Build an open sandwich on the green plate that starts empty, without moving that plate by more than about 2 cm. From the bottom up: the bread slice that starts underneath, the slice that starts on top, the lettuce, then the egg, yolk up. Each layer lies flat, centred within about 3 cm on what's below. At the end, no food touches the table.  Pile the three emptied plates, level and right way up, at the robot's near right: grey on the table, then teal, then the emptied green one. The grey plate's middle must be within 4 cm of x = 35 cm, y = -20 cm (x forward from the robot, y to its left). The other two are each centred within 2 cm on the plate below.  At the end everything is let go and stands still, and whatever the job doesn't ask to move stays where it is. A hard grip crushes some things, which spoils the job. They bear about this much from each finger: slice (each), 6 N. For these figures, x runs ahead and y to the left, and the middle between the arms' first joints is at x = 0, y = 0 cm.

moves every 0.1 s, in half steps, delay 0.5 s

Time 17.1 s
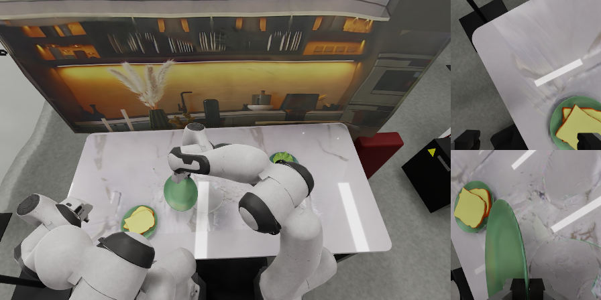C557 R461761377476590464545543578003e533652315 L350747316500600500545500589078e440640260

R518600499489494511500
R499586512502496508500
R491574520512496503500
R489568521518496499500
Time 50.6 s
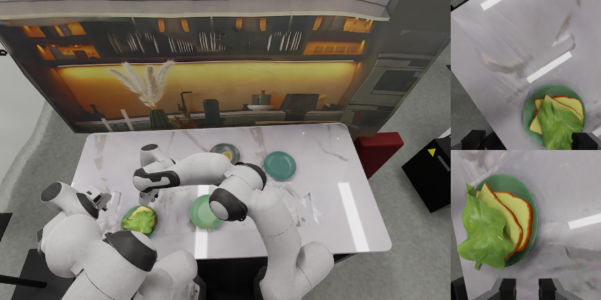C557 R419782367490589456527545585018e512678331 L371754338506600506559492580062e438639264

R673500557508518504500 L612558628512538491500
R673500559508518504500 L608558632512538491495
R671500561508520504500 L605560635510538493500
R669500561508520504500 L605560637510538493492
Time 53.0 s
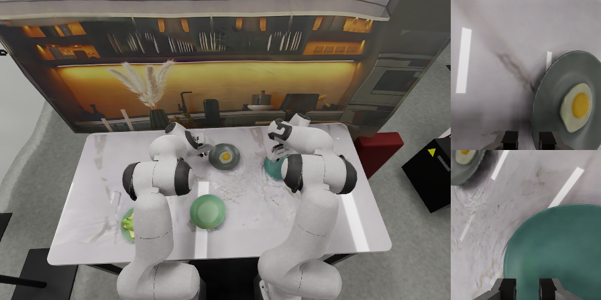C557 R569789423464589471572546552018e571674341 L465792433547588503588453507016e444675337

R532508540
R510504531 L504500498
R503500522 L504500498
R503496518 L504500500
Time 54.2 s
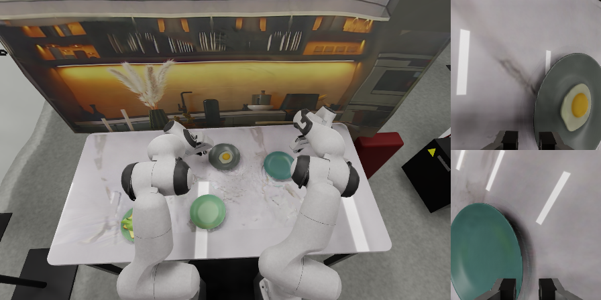C557 R591792436461588474575547547018e579690347 L463791433547588502588453504016e443675338

hold
hold
hold
hold
hold
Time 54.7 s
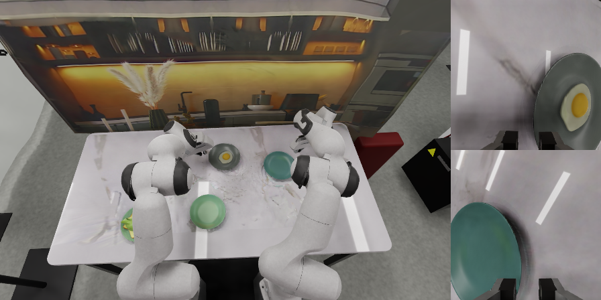C557 R592792436461588474574547547018e579690347 L463791433547588502588453504016e443675338

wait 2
R500496500
R500496500
R500496500 L514516501
R500496500 L528532501
R500496500 L538544502
R500496500 L544550504
L538546508
L532538510
L523530511
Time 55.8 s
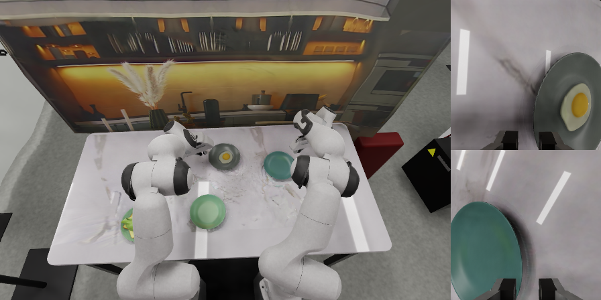C557 R591792435461588473574547547018e579690347 L464792433547588502588453504016e444676338

L521526511
L513516511
L509510510
L506504508
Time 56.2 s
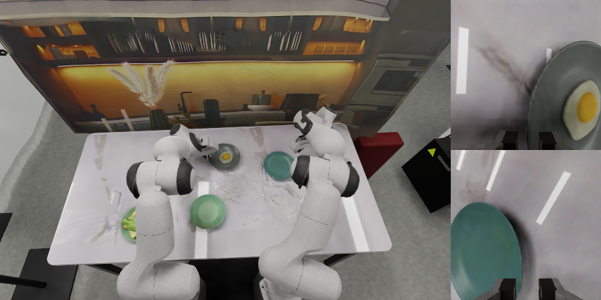C557 R591792435461588474574547547018e579690347 L470799432546589501589454503016e445680340

L506504508
L506504506
L506504506502496498495
L504504506502498498495
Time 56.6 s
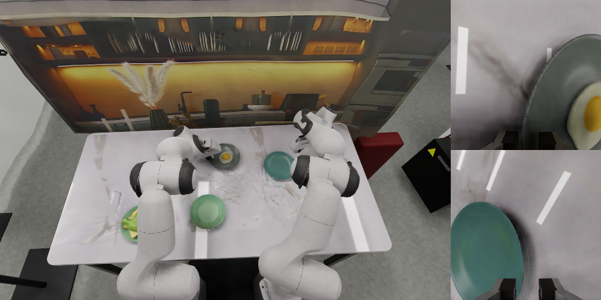C557 R591792435461588473574547547018e579689347 L472802433546589501589454503016e446682341

L504504504
L500504502
hold
hold
L498504498
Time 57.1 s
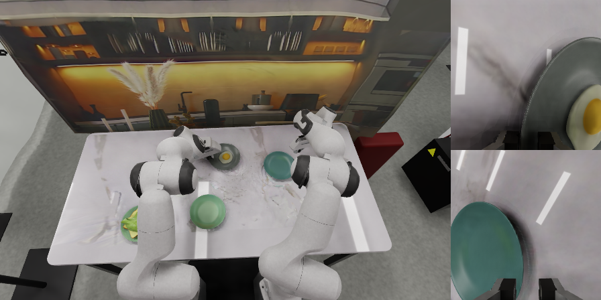C557 R591792435461588474574547547018e579689347 L473802434547588502588453504012e446682342

L498504498
L498504498
L498504498
hold
L500484498500500490495
L502466498501500482495
L504448498502500468495
L502432496500502458505
L502406494500504458500
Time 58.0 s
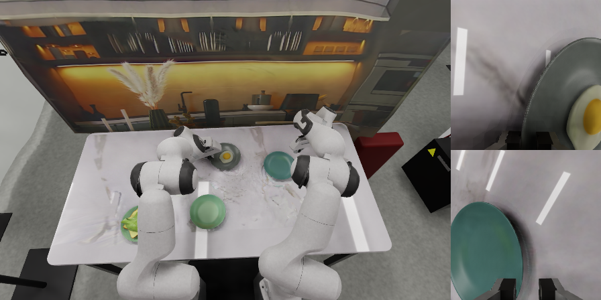C557 R591792435461588474575547547018e579689347 L473802434547588502588453504012e446683342

L502384492500504462505
L504378492499504474505
L507378488499504484505
L509406484499504490500
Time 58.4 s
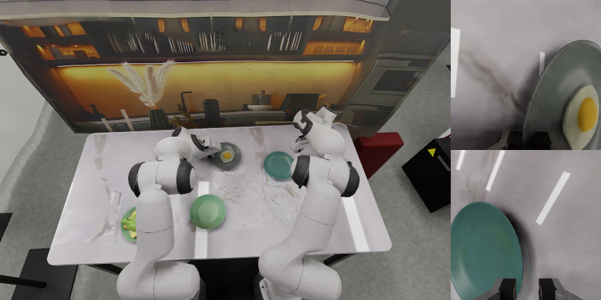C557 R591792435461588474575547547018e579689347 L474800435556583505582444505008e443682341

L509430478496504494500
L507452474494502494500
L503464474492502496505
L503468474492502496500
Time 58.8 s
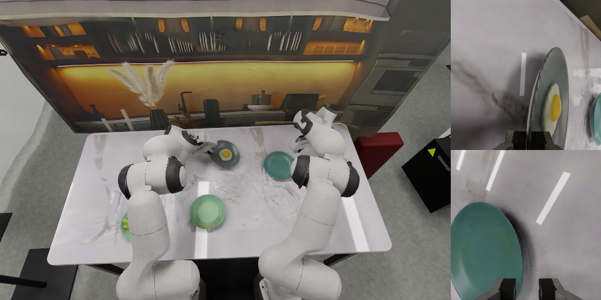C557 R591792435461588474574547547018e579689347 L474788437567574506574433504003e438679340

L503466478494502496500
L501466482494502496500
L499472486
L499484490
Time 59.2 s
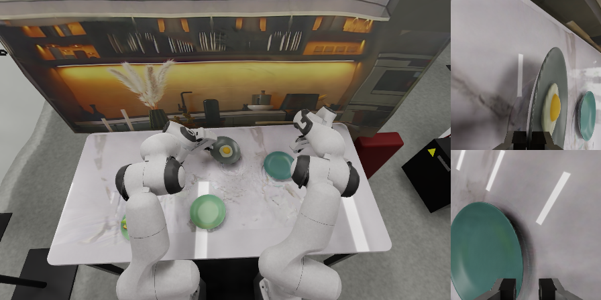C557 R591792435461588474574547547018e579689347 L474784437568573506573432502003e437676338

L498496494
L500506498
L502508502
L502508504
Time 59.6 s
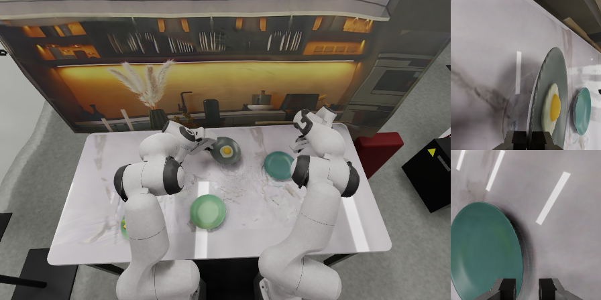C557 R591792435461588474574547547018e579689347 L475780434570572504572430503003e437674336

L500506506
L500506506
L500506506
L500506506
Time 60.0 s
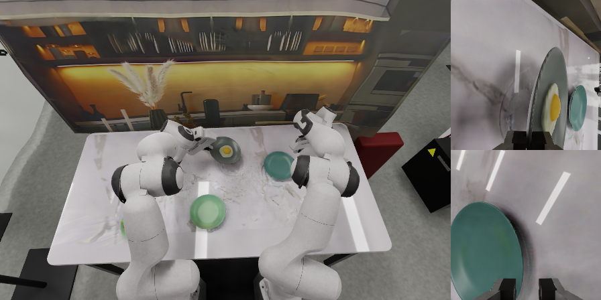C557 R591792435461588474574547547018e579689347 L475779433570571503571430504003e437672335

L500506508
L500504508
L500502508
L500502508
L500500504
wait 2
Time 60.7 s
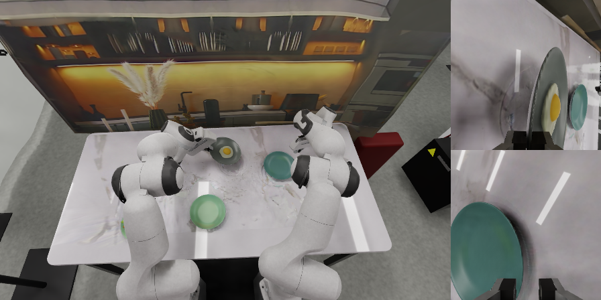C557 R591792435461588474574547547018e579689347 L475779433570572503572430504003e437673335

hold
hold
L477490483
L454482466500502502500
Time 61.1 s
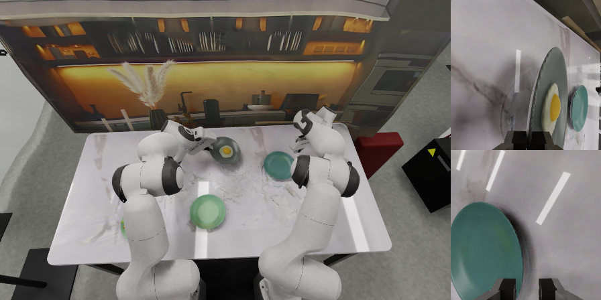C557 R591792435461588474574547547018e579689347 L475780434570572503572430503003e436673336

L415468440500504502500
L386452412502508502500
L369440391502510502500
L362434379502512502500
L366436373502512504500
L370442373502512504500
L376452374502512502500
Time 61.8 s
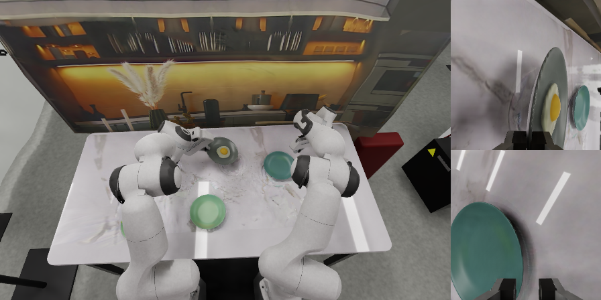C557 R591792435461588474574547547018e579689347 L467779431569572503572431504003e434670333

L376460374502512502500
L376468374502512500500
L376474376502512500500
L378478378504512500500
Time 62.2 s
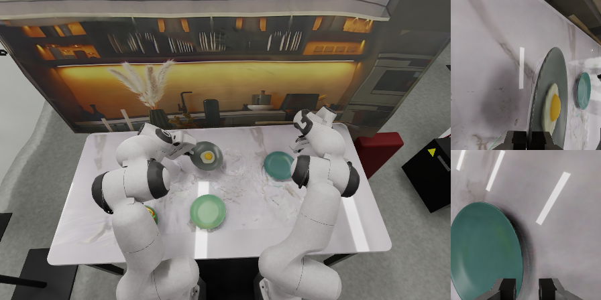C557 R591792435461588474574547547018e579689347 L445772418568574500574432501003e428662324

L380482382504512500500
L382484384504512500500
L382484384504512498500
L382484386504512498500
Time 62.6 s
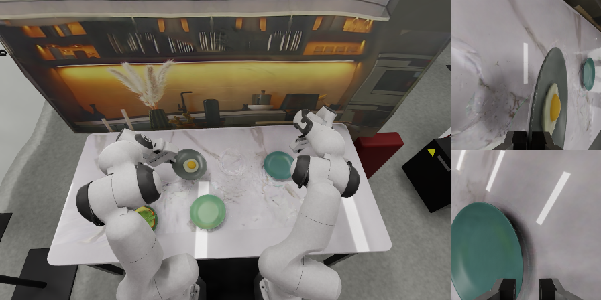C557 R591792435461588474574547547018e579689347 L422768402566575496575434498003e423656315

L381484388504512498500
L383482390504512498500
L383482392504512498500
L383480396504512498500
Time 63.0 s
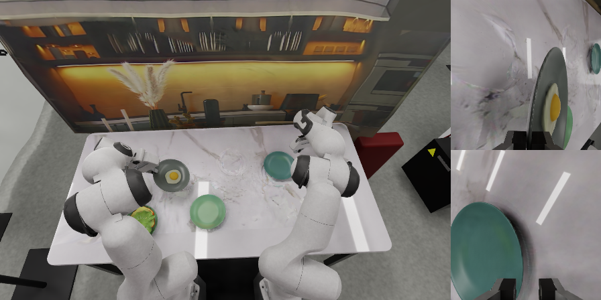C557 R591792435461588474574547547018e579689347 L405768389564576494576436495003e420654311

L381478400504512496500
L379480402504512496500
L377484406504512496500
L390490416504512496500
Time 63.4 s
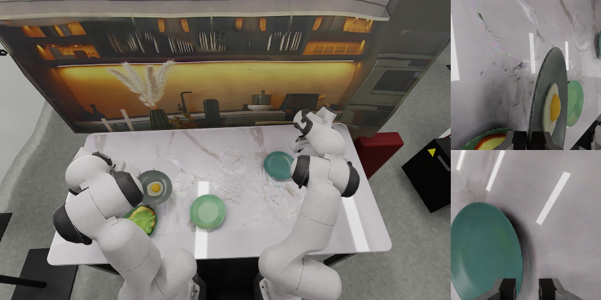C557 R591792435461588474574547547018e579689347 L385768373563578491577437492003e415654307

L403494429504512496500
L446492451506510506500
L484488469507508514500
L519480483511508527500
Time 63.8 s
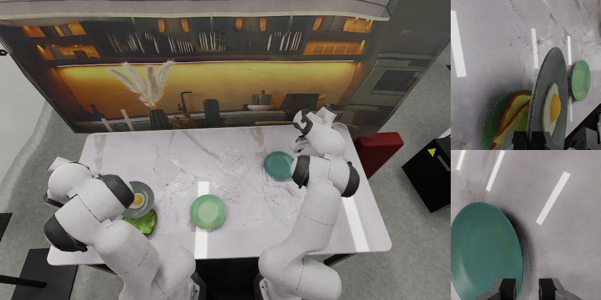C557 R591792435461588474574547547018e579689347 L366765358561579489578438489003e410654303

L543474486512506537500
L559464481514506541500
L567456475514502543500
L570454469514500541500
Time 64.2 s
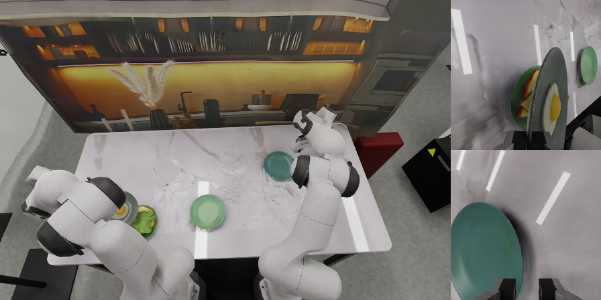C557 R591792435461588474574547547018e579689347 L353765349558581488580441486003e407655301

L570454467514498541500
L568456465512498539500
L566460467512500537500
L566462469512500533500
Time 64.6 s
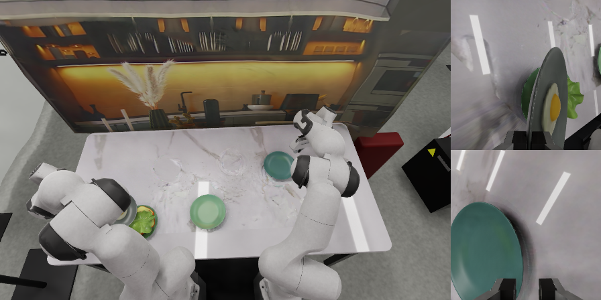C557 R591792435461588474574547547018e579689347 L356763350539592490590460481003e416649295

L563464473512500531500
L559470473511500527500
L553476475511498525500
L549480476509498520500
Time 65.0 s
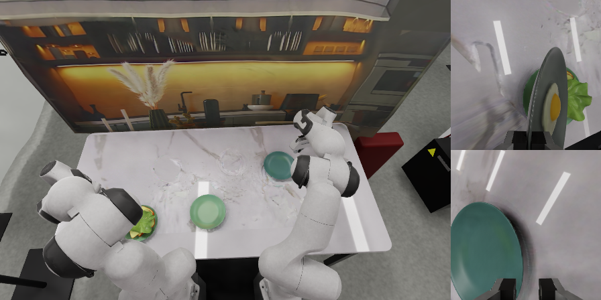C557 R591792435461588474574547547018e579689347 L362757348520598494596479479003e427643285

L545484478509498518500
L541486478507500516500
L539488480507500516500
L539490480507500516500
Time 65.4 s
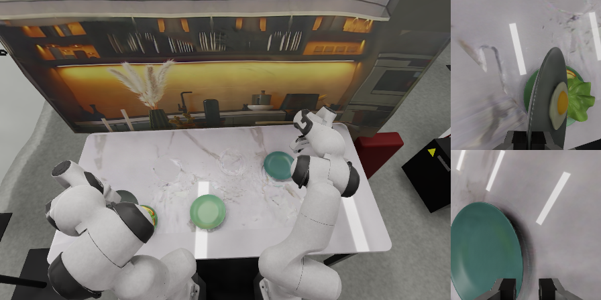C557 R591792435461588474574547547018e579689347 L367753347506600497597494478003e435640276

L539490478507500516500
L531494480507500510500
L525496479506498506500
L517500479
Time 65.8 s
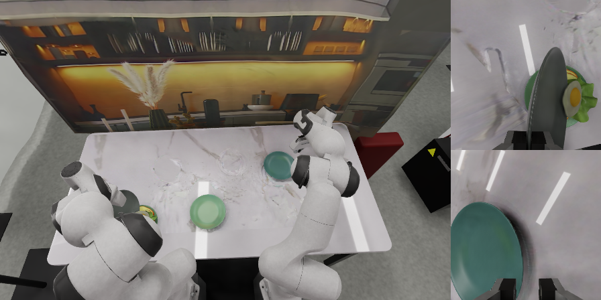C557 R591792435461588474574547547018e579689347 L370751346498600499598502478003e440639271

L513502481
L511504483
L511504485
L511502487
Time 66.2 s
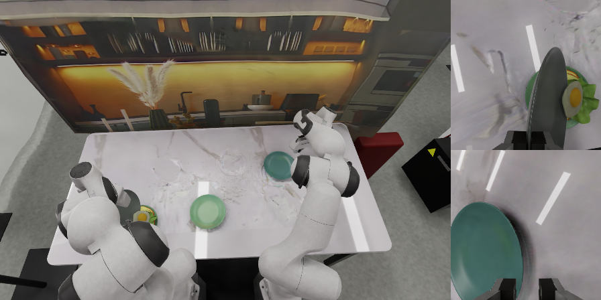C557 R591792435461588474574547547018e579689347 L374749346492600501597508478003e443639267

L508500490
L504498494
hold
hold
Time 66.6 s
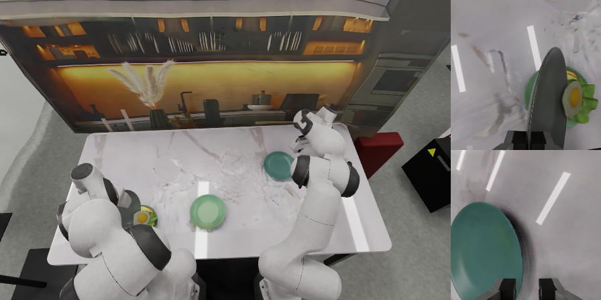C557 R591792435461588474574547547018e579689347 L374749345492600502597509479003e444639266

hold
L498502504
L498502504
L498502504
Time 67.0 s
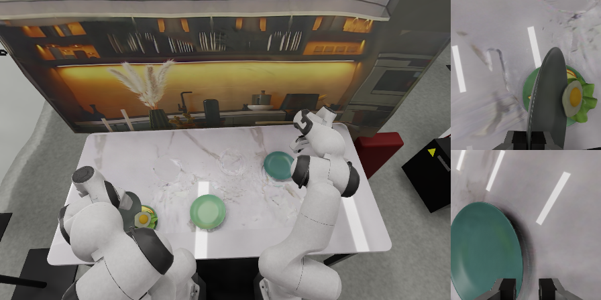C557 R591792435461588474574547547018e579689347 L375749343491600502597509479003e445639264

L498502502
L498502502
L498502502
L498502502
R490516494 L484500505
R479532487 L470496508
R471544481 L453492512
R465548476 L441490513
R467542478 L427488516498504494500
R471534481 L415488516497504490500
R475526485 L407484517495504484500
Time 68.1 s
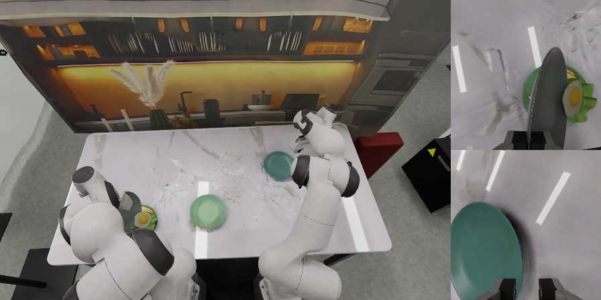C557 R590794435461588474575547547018e579690347 L374749344491600503597510480003e445639265

R477522487 L403482521495504480500
R484514491500500500496 L413478524493504474500
R488506493 L423478526494504470500
R492502496502500500495 L475486527493508472500
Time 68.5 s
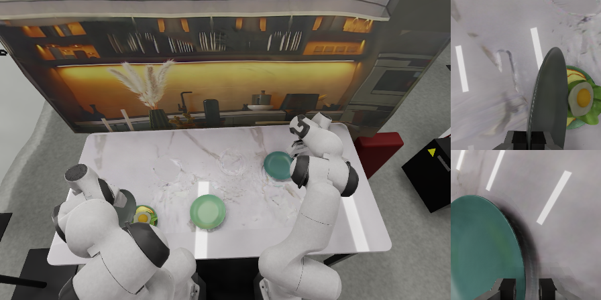C557 R586801432461588473574547547018e579690348 L365747346491600503598510480003e440639269

R492502498 L521494527495510474500
R492502498 L589504526495514476500
R492500496 L641508527497516474500
R492482496496500508495 L677510529497518474500
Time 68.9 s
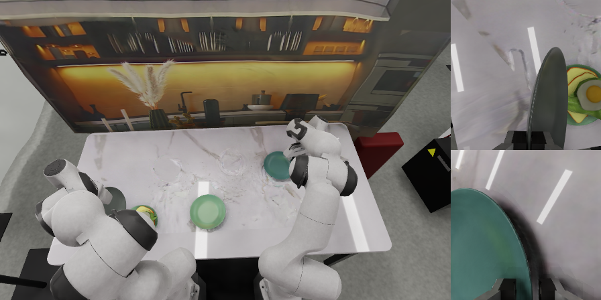C557 R585803431461588473574547547011e578690348 L354744348498600501598502480003e435640275

R490464494491500514495 L699508522497518476500
R490442492487500521495 L708504514497516478500
R494426494483500525495 L708500510497514478500
R500406498485500523495 L706496506497514478500
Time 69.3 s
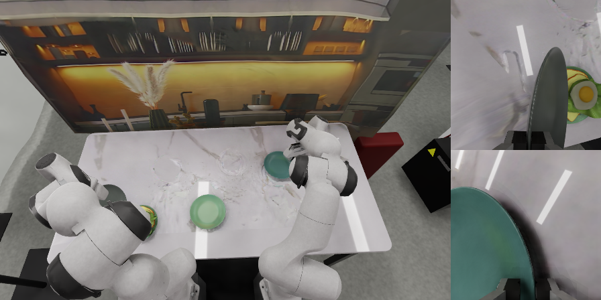C557 R585803431461588474575547547012e578690348 L359745352508600497597491476003e433640279

R504394500489500519495 L704494506495514478500
R506396500491500514495 L702492506495514478500
R504400500494500510500 L700492508493514478500
R502426498494500506500 L700490508493514478500
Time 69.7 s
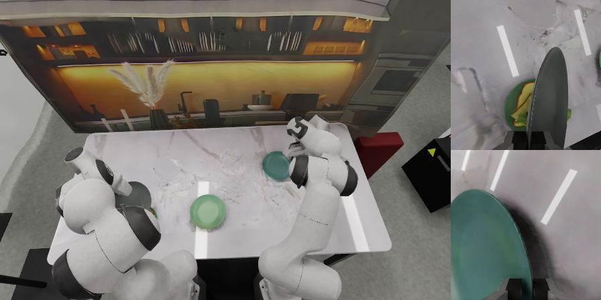C557 R582799429456584470571554545007e578689347 L386749358517598493593481468003e437640276

R500448498494502506500 L698488508493514478500
R500466496494502504505 L696488510491514478500
R500478494494502504500 L696488510491514478500
R502480494494504504500 L694496512489514477500
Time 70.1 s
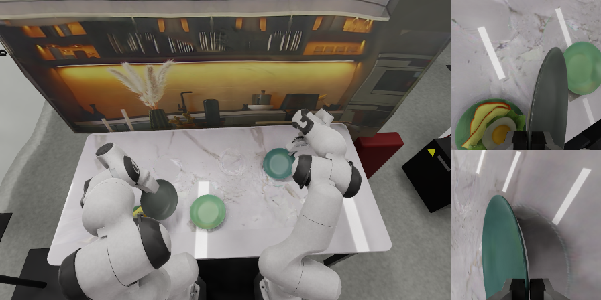C557 R582787430450580467567559544004e579686346 L415750361525596488588472461003e443639273

R502480494494504504500 L691506516487514477500
R502480496494504504500 L689522519487516477500
R504482500 L687534525485516477500
R502488502 L685552531485514477500
